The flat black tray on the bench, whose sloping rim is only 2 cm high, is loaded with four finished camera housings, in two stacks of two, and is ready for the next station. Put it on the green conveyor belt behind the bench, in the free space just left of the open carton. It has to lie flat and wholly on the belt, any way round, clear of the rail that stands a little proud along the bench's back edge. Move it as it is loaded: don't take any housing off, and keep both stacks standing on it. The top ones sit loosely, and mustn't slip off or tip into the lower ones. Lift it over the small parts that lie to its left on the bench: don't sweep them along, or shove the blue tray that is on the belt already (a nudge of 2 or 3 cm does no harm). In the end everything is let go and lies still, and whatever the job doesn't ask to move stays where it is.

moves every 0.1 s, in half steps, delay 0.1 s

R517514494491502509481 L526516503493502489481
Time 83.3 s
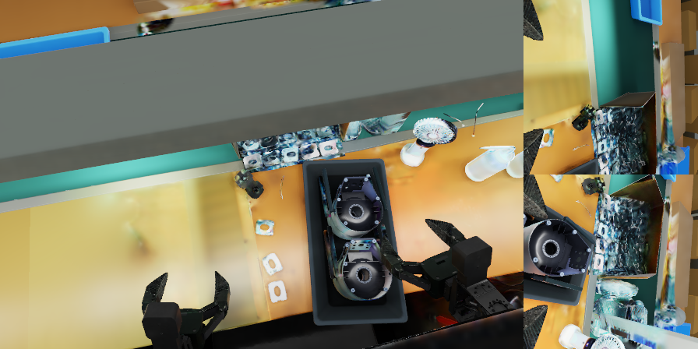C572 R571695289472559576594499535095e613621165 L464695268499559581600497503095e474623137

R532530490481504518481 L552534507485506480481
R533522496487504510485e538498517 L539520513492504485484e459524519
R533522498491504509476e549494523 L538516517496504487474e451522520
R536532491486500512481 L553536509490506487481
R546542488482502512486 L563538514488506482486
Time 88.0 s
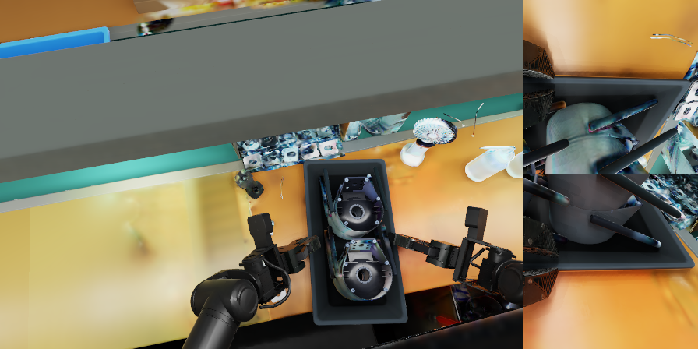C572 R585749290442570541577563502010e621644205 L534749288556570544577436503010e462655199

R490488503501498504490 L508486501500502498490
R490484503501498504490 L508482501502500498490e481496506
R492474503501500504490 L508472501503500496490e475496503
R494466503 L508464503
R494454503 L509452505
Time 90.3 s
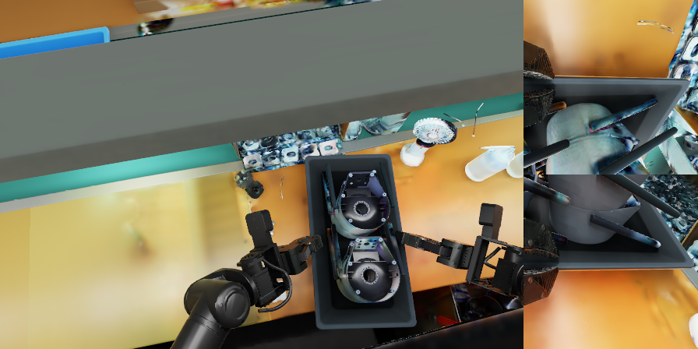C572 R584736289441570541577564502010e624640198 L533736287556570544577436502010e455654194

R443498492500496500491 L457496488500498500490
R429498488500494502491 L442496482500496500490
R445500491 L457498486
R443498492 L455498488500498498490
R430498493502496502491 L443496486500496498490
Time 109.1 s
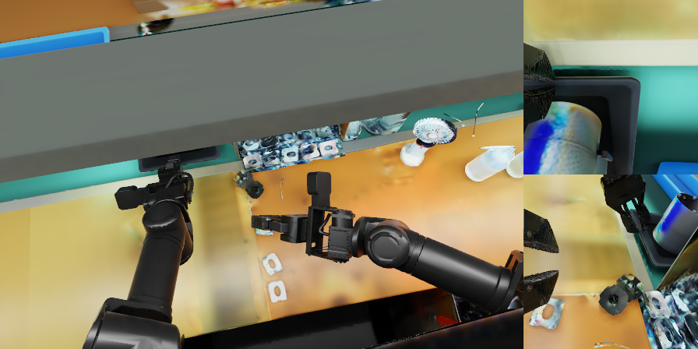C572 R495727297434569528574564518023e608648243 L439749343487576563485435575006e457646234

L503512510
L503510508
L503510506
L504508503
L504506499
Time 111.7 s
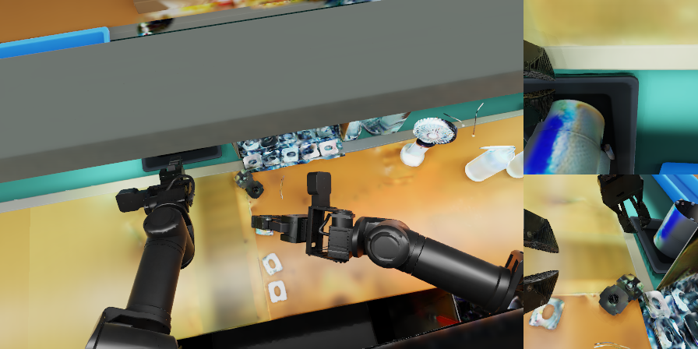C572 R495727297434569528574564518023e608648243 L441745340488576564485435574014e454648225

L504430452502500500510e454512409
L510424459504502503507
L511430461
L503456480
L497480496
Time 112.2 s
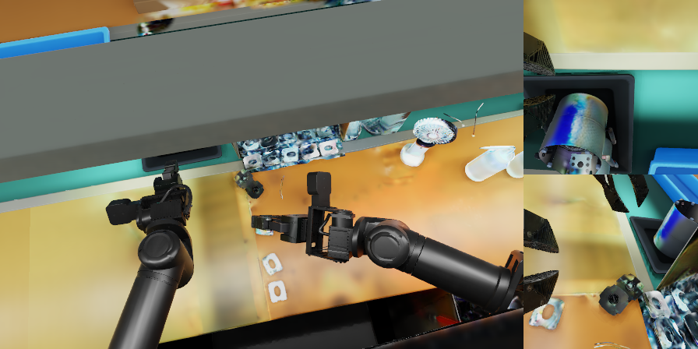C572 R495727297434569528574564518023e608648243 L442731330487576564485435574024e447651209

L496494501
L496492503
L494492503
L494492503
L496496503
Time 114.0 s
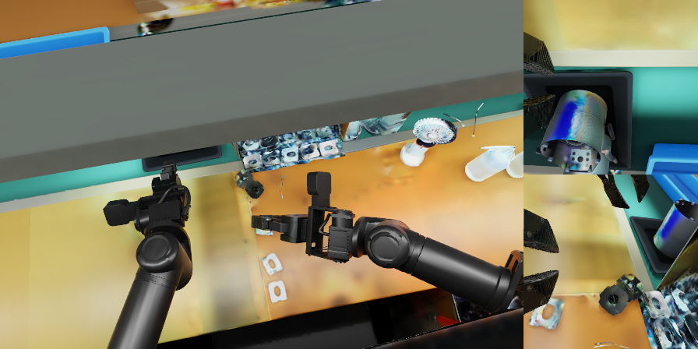C572 R495727297434569528574564518023e608648243 L442730330487575564485434574024e446651208

done
